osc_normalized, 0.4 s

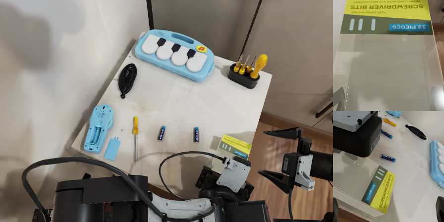R 182 -171 110, 32 85 -42, 84 -5 54, 98. L 148 -86 20, 69 -25 -68, -36 -93 -3, 83. Camera 7 58 709, 43 3 -90, 4 -100 -2

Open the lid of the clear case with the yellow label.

[-0.015, 0.050, -0.074, -0.009, 0.136, 0.073, -1.00, -0.048, 0.125, 0.019, -0.004, 0.006, -0.487, -0.55]
